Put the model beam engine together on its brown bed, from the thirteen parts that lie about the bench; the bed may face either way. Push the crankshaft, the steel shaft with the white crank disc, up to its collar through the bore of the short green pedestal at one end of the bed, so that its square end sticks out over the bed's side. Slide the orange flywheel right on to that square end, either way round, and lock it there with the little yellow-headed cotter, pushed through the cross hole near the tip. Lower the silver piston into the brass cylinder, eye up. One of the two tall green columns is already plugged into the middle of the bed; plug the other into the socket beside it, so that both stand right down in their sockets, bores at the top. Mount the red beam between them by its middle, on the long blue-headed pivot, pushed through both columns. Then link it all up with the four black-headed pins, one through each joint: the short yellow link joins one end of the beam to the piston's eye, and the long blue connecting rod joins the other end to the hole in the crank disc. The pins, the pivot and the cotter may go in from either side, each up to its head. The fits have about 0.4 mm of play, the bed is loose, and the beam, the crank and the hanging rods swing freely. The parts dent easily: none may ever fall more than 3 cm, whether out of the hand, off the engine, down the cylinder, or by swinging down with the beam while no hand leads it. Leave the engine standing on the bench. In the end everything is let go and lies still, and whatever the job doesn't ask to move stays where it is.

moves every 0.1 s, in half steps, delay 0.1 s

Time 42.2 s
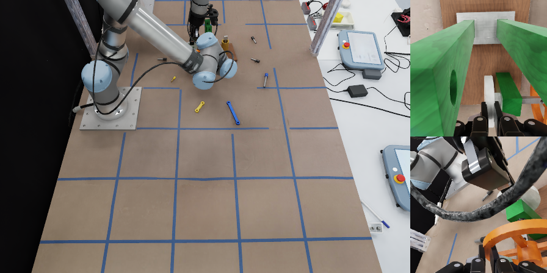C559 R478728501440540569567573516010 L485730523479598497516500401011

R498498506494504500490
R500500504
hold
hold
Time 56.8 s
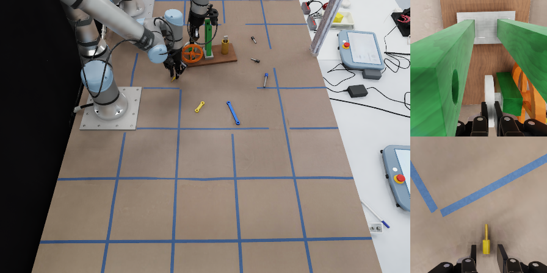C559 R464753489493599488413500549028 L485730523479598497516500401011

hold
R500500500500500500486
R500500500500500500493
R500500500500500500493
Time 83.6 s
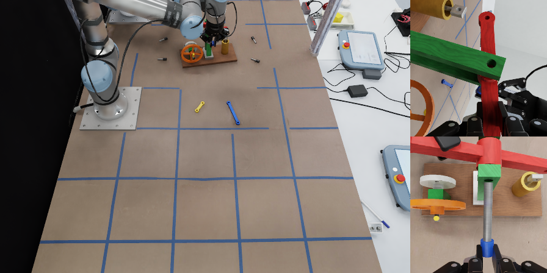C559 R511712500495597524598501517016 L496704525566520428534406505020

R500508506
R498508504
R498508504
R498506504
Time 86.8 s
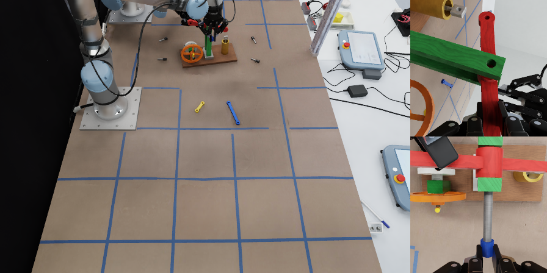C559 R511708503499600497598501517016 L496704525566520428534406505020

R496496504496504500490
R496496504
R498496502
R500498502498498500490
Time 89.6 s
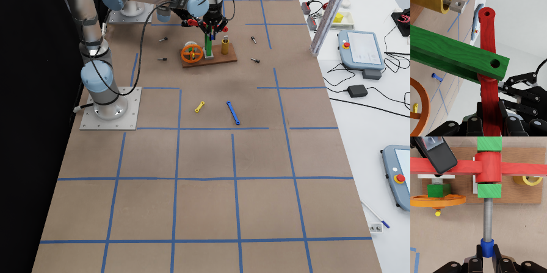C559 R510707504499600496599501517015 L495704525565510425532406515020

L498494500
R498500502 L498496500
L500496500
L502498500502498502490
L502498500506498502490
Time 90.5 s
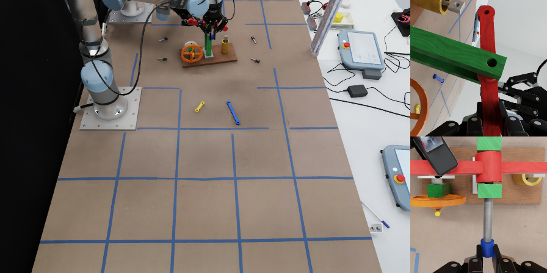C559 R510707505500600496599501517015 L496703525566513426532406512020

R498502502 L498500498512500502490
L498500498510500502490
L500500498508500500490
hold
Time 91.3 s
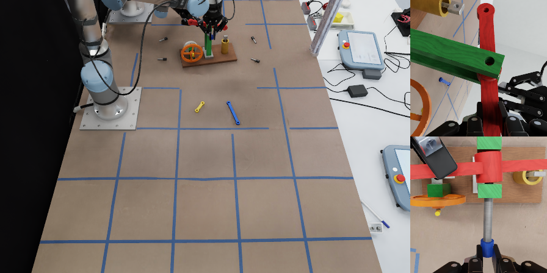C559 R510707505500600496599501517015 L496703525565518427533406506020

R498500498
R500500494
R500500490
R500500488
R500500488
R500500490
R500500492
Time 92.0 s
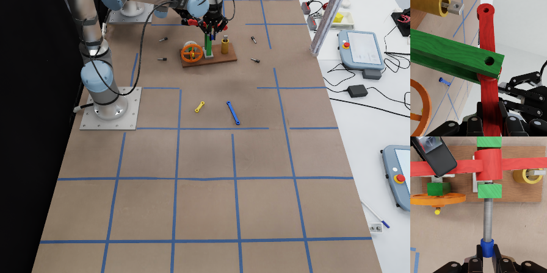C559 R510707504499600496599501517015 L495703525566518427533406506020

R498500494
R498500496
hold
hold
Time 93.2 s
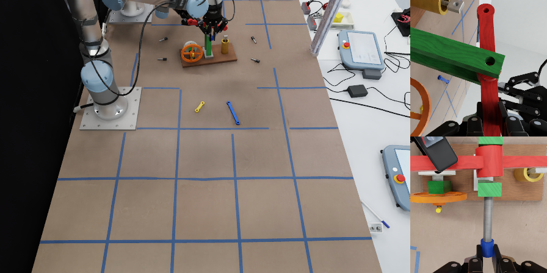C559 R510707504499600496599501517015 L495703525564515425532406508020

R500500506 L498506508480514496490
R500500508 L498504506486510496490
R500500508 L500504504490506498490
R500500508 L500502502496504498490
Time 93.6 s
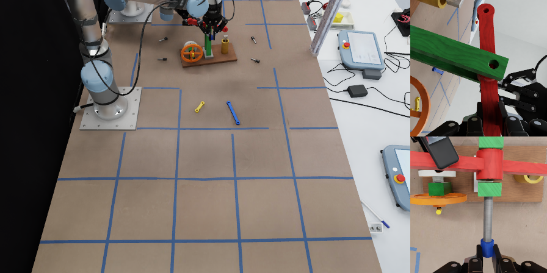C559 R510707504499600496599501517015 L495703526560508420531406514020

R500500506
R500500506
R500500504 L502500502
hold
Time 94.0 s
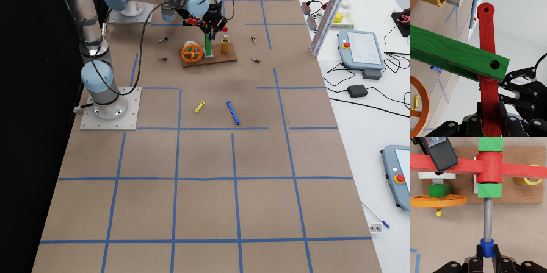C559 R510707505499600496599501517015 L495703526558506419531406515020

L502498502
R500500504 L500498500
L498496500
L498496500
L498496500
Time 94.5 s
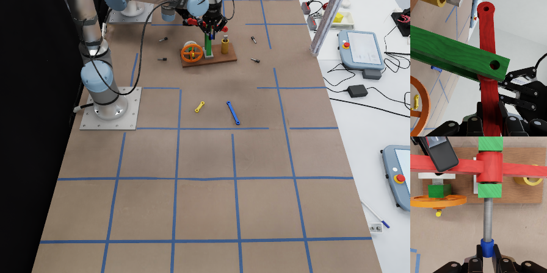C559 R510707505499600496599501517015 L495703527558507419531406515020

L500494500
L502494500
R500502504 L502494500
L502496500
L500498500
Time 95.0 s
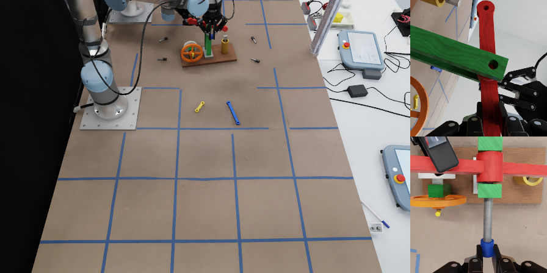C559 R510707506500600496599501517015 L495703527558507419531406515020

L498498500
L498498498504500500490
L498498498508500502490
R500500504 L498500498510500502490
L500500498512500502490
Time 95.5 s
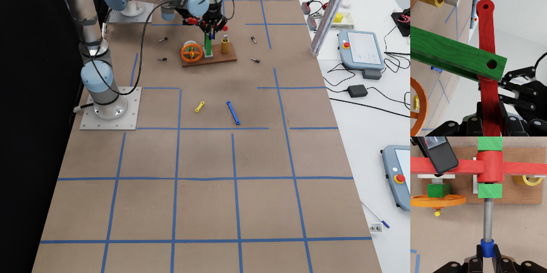C559 R510707506499600496599501517015 L495703527558508419531406514020

R500500504 L500500498512500502490
R500500504 L500500498512500502490
R500500504 L498500498508500502490
R498500504 L498500498506500502490
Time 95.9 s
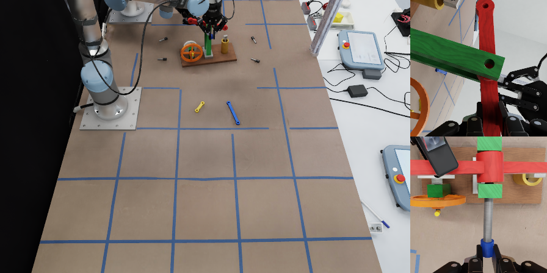C559 R510707506500600496599501516015 L495703526558512420532406509020

R498500504
hold
hold
hold
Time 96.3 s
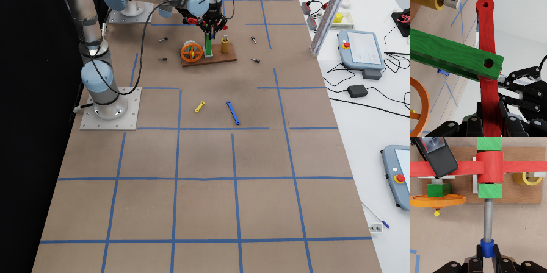C559 R510707506500600496599501516015 L495702526559514420532406507020

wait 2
R500500498
R500500496
R502500492
R502500488
R502500490
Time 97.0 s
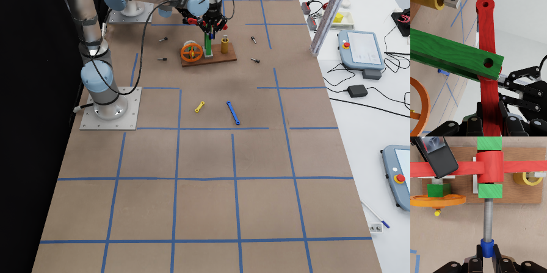C559 R510707506499600496599501517015 L495702526558514420532406507020

R502500492
R500500494
hold
hold
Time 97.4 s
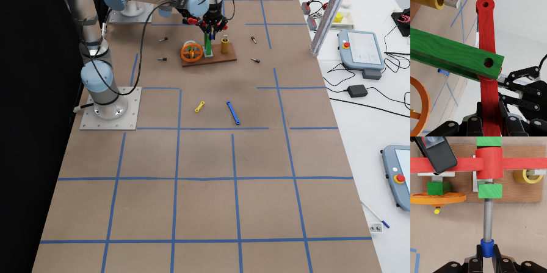C559 R510707505499600496599501517015 L495702526558514420533406507020

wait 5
R500500502 L500502502494504498490
L500504504486508498490
R500500504 L498506506480512496490
R500500506 L498506510476514496490
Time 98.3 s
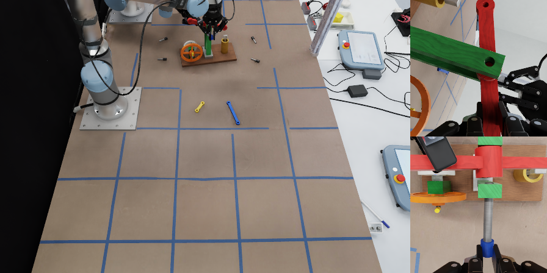C559 R510707505499600496599501517015 L495703526557512419532406509020

R500500508 L498506508482512496490
R500500508 L498506506488508496490
R500500508 L500504504494506498490
R500500508
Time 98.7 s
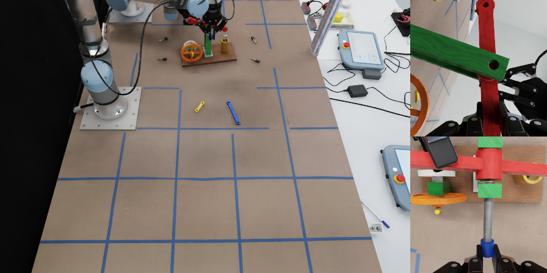C559 R510707505499600496599501517015 L495703527553505416531406515020

R500500506 L500500502
R500500506
L500498500
hold
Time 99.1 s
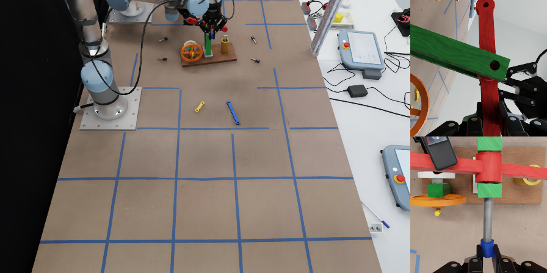C559 R510707506500600496599501517015 L494703527552504415531406515020

L502496500
L502496500
R500502502 L502496500
L502494500
L500494500
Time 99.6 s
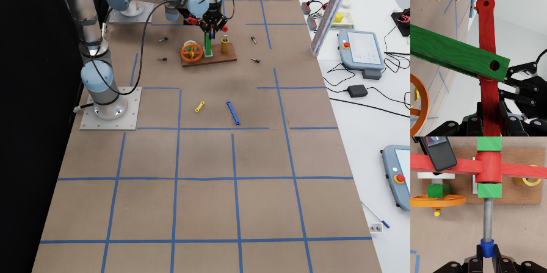C559 R510707506500600496599501517015 L495703527552504415532406515020

R498502502 L498494500
L498496500
R498500502
R498500502 L500500500
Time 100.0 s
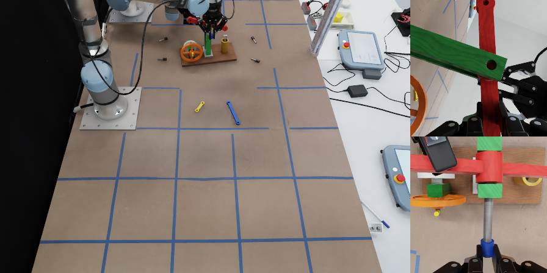C559 R510707506499600496599501517015 L495702527552504415531406515020

R500500502 L502500500
R500500502 L502500500504500500490
R500500502 L502500498508500502490
R498502504 L500502498510500502490
R498502504 L498502498512500502490
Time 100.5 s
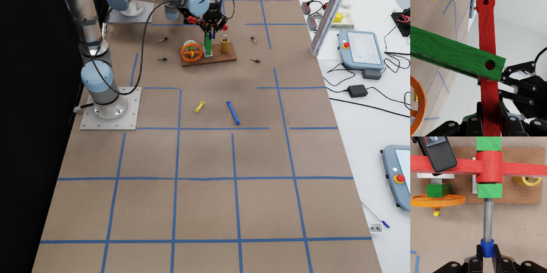C559 R510707507500600496599501517015 L495702527552505415531406514020

R498502504 L498502498512500502490
R498500504 L498502498512500502490
R498500504 L498502498508500502490
L500502498506500502490
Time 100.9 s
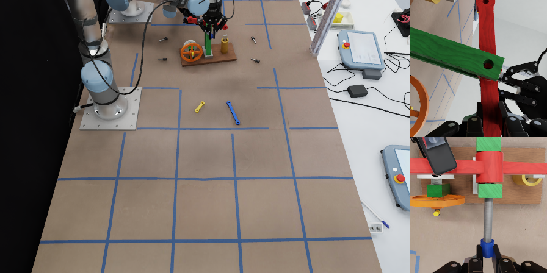C559 R510707507500600496599501517015 L495702527552510415532406509020

hold
hold
hold
hold
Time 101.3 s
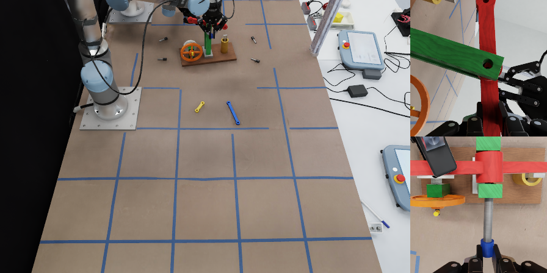C559 R510707507500600496599501517015 L495702527552511416532406507020

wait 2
R498500498
R500500494
R500500492
R500500488
R500500488
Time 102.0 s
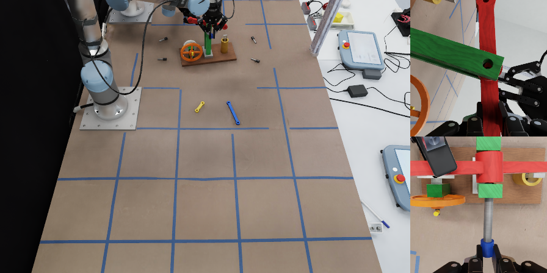C559 R510707507499600496599501517015 L495702527552512416533406507020

R500500490
R500500494
R500500496
hold
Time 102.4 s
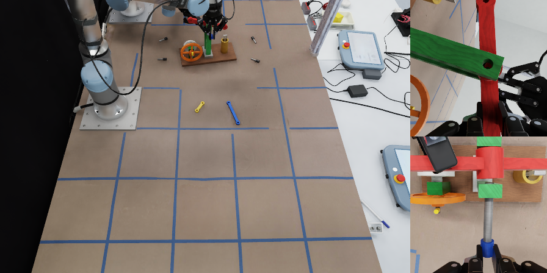C559 R510707506499600496599501517015 L495702527552512416533406507020

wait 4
L498502502494502498490
R500500504 L498504504488506498490
R498500504 L498504506482510496490
R498500506 L500504508478512496490
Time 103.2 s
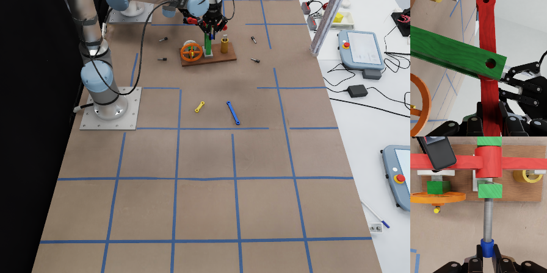C559 R510707505499600496599501517015 L495703527552510415533406509020

R498500508 L500504506482510496490
R500500508 L500504506488506496490
R500500508 L500502504492504498490
R500500508
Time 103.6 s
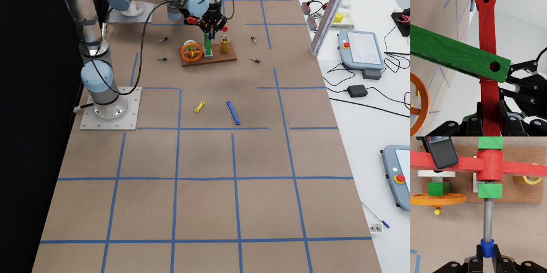C559 R510707506499600496599501517015 L494703528548503412532406515020

R500502506 L502498502
R500500504 L504496502
L504496502
R500500504 L502494500
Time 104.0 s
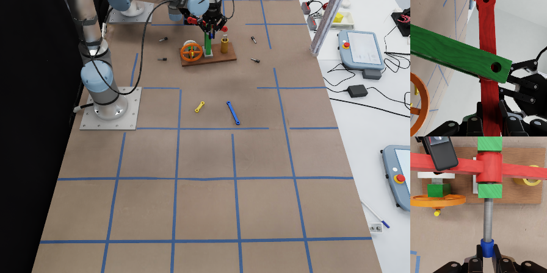C559 R510707507500600496599501517015 L494703528547501412532407516020

L500494500
R500502504 L498494500
R500502504 L496494500
R500502504 L496494500
L500494500
L502492500
L504494500
R500502504 L502494500
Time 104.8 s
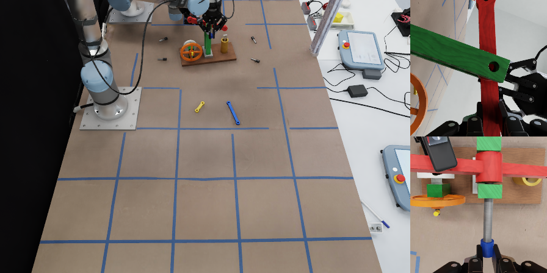C559 R510707507500600496599501517015 L494703528547501412532407516020

R498502504 L500496500
R498502504 L498496500502498500490
R498502504 L498496498506498500490
R498502504 L498496498508498500490
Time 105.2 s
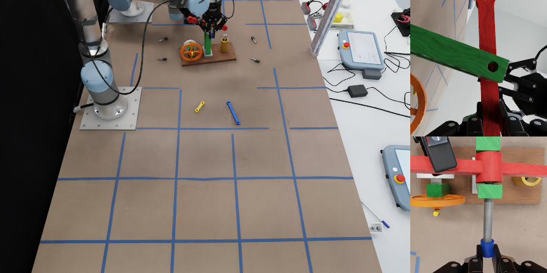C559 R510707507500600496599501517015 L495702528547501412532407516020

L500498498512500500490
R498502504 L500498498512500500490
R498502504 L500498498512500502490
R498502504 L500498498512500502490
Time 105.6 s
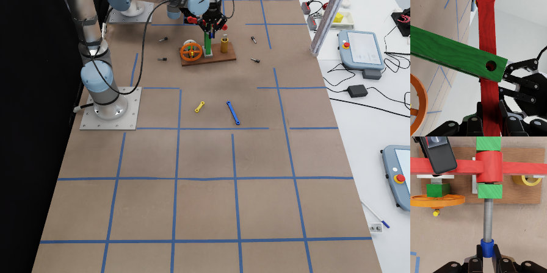C559 R510707507500600496599501516015 L495702528548505412532406512020

R498502504 L500498498510500502490
R498502504 L500498498508500500490
R498500504
hold
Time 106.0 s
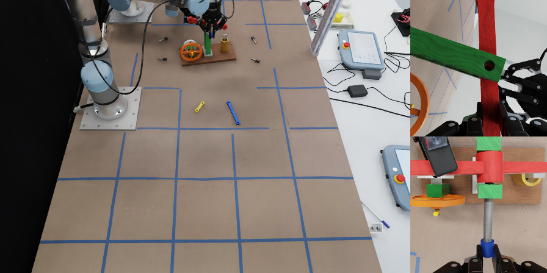C559 R510707508500600496599501516015 L495702528548509412533406508020

hold
hold
hold
hold
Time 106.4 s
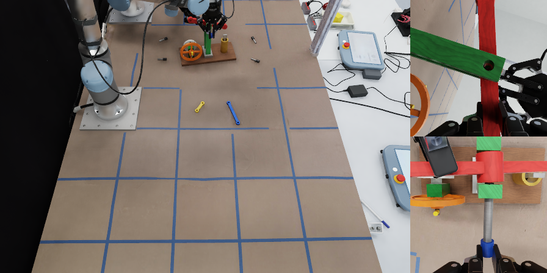C559 R510707508500600496599501517015 L495702528548509413533406508020

R500502500
R500502496
R502502492
R502502490
R502502490
R500500492
R500500494
hold
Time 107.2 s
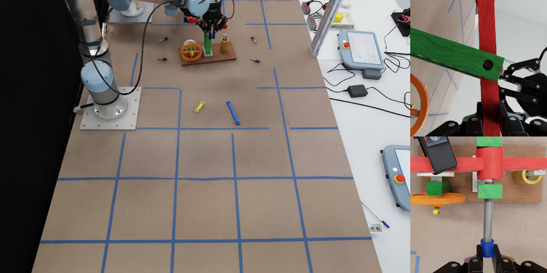C559 R510707507499600496599501517015 L495702528548510413532406507020

hold
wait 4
R500500502 L500502502494504500490
R500500504 L498504504488508498490
R500500504 L498506506482510496490
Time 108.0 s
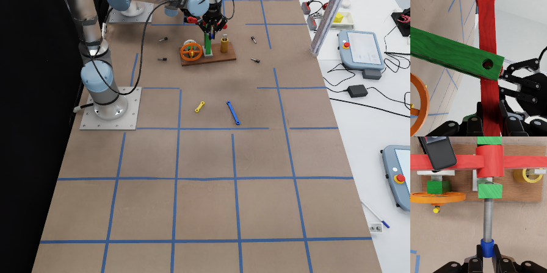C559 R510707506499600496599501517015 L494702527547509412532406508020

R500500506 L498506508480512496490
R500500508 L498506508484510496490
R500500508 L498506506490508498490
R500500508 L500504504494504498490
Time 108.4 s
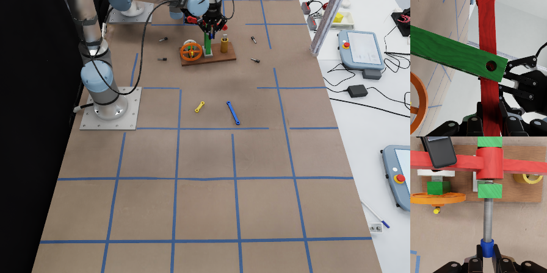C559 R509707507499600496599501517015 L494702528543502410532406513020

R500500508 L500502502
R500500506
R500500506 L500500502
R500500504 L500498502
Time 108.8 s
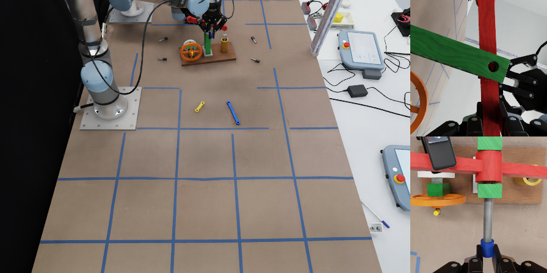C559 R509707507499600496599501517015 L494703528542500409531406515020

R500500504
L502496500
L504496500
L504494500
R500500502 L504494500
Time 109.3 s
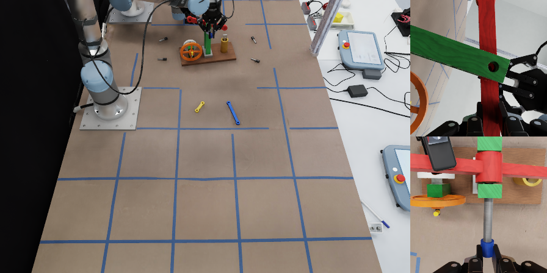C559 R509707508499600496599501517015 L494703529542500409531406515020

L500494500
R498500502 L498494500
R498502502 L496494500
R498502502 L496496500
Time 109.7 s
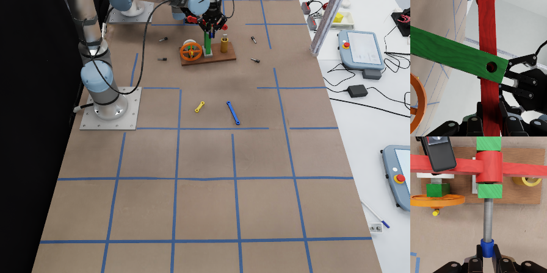C559 R510707508500600496599501517015 L494702529542500409531406515020

R498502502 L500496500
R500500502 L502496500502500500490
R500500502 L502498498506500502490
L502498498508500502490
R498500502 L500498498510500502490
L500500498512500502490
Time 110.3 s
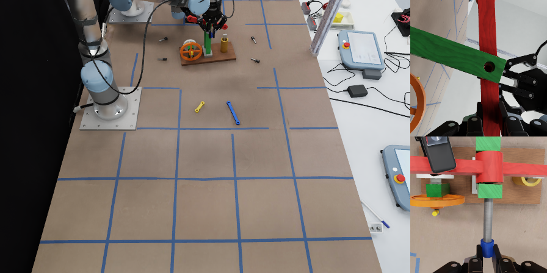C559 R510707508500600496599501517015 L494702529542501409532406513020

R498500504 L498500496512500502490
R498502504 L498500496512500502490
R498502504 L498500498510500502490
R498502504 L498500498506500502490
